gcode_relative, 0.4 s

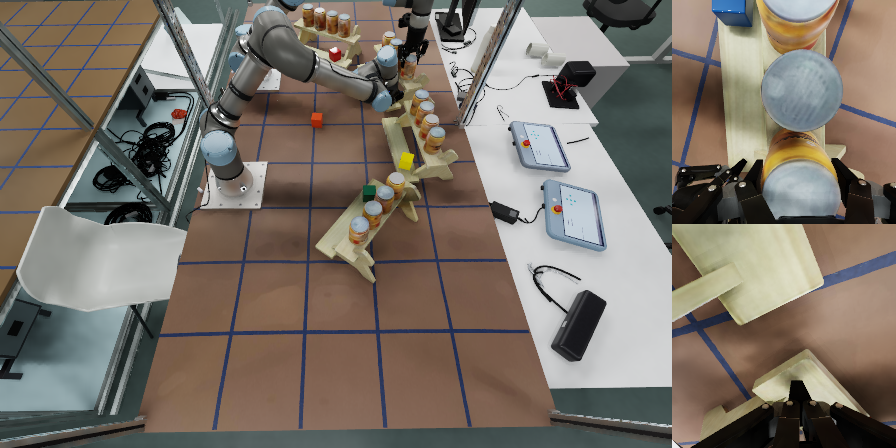R 689 76 60, 22 31 -93, -93 35 -10, 0. L 760 167 194, -1 0 -100, 94 33 -1, 65. Camera 428 -1130 1005, -1 49 -87, 100 0 -1

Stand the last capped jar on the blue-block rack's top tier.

T1 G91 G1 X0.0 Y0.0 Z0.0 A0.0 B0.0 C0.0 S0.3
T2 G91 G1 X-0.4 Y0.7 Z-1.8 A0.0 B0.0 C0.0 S24.5
